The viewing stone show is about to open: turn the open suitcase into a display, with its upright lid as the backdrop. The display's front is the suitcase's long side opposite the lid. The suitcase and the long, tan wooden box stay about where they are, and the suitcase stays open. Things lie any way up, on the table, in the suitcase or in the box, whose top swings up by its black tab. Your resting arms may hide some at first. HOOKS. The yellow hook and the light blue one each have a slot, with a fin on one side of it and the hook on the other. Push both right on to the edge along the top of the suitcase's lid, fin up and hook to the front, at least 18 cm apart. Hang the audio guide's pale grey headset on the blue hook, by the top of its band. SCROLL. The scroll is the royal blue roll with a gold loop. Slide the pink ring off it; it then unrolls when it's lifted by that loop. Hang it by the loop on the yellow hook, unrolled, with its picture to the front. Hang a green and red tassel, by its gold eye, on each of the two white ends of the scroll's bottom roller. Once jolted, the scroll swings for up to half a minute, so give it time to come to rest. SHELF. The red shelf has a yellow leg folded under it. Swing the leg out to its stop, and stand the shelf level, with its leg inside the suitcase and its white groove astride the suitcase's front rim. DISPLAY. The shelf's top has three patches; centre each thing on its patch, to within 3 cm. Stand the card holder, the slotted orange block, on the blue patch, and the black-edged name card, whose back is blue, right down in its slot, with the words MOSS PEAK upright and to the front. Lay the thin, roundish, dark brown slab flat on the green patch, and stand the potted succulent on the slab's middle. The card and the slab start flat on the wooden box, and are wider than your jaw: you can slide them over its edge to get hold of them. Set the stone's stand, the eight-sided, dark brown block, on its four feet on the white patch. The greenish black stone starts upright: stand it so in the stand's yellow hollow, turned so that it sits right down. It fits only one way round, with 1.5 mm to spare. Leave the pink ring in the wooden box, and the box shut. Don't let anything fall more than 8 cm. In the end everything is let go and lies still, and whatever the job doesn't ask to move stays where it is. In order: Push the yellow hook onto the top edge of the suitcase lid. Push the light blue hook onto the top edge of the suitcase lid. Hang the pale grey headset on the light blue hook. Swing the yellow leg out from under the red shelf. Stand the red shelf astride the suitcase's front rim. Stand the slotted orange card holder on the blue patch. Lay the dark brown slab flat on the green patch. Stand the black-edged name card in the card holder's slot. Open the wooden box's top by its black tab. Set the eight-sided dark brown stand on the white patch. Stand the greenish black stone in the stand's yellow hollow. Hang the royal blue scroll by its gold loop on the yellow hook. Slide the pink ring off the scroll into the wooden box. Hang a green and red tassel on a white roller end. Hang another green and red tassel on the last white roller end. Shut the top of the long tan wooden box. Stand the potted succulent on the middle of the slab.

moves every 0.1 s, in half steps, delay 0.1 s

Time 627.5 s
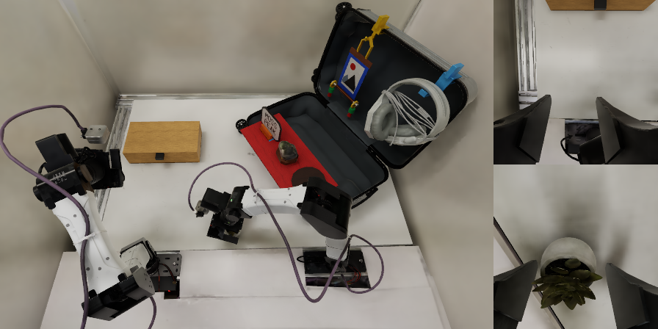C559 R491733323477597505520500598083 L405669341495575566600500506054

R493500495
R493498495
R495500496
hold
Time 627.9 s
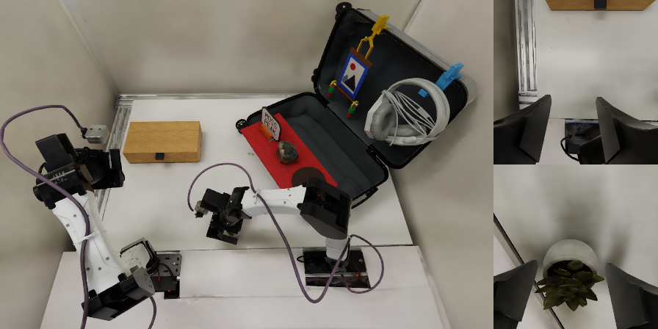C559 R490733323476597505520500598083 L405669341495575566600500506054

hold
R500500500500500500460
R501500502500500500460
R500500500500500500460
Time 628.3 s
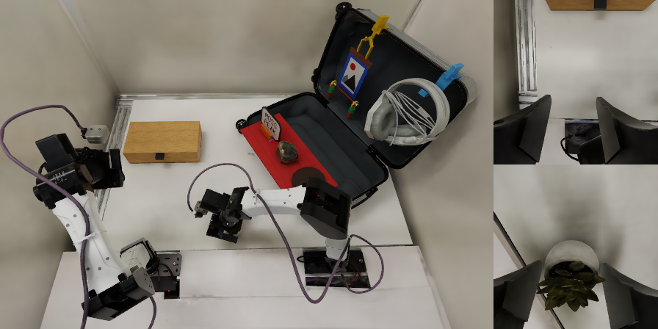C559 R489733323476597505520500598060 L405669341495575566600500506054

R500500500500500500460
R500500500500500500460
R500500500500498500460
hold
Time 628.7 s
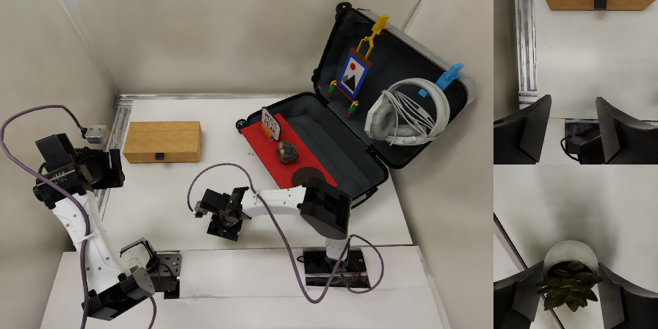C559 R489733323476597505520500598060 L405669341495575566600500506054

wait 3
R502482499
R502466499
R504440502500502500490
R506414506
R513388518498508504490
R517370530498514508490
R543360544495528512490
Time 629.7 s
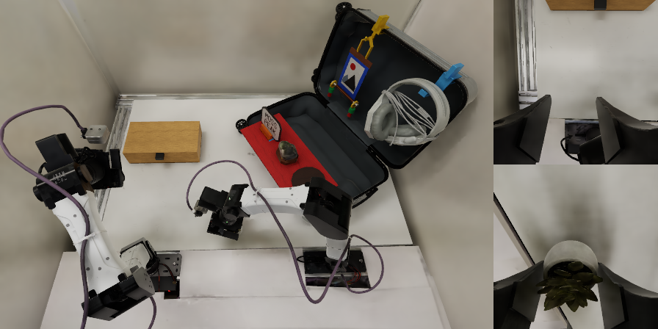C559 R491725323479598505521500598060 L405669341495575566600500506054

R565358558493538511490
R586362562491546512490
R591366559491548512490
R596374551492548514490
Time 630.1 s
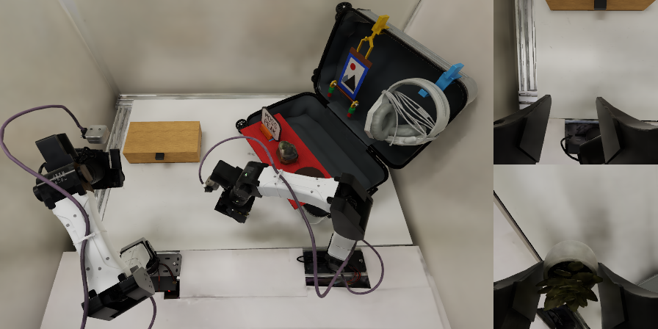C559 R501709334476597507541504591060 L405669341495575566600500506054

R597378546494548515490
R602386541496550514490
R604392538499550514490
R600406531501546511490
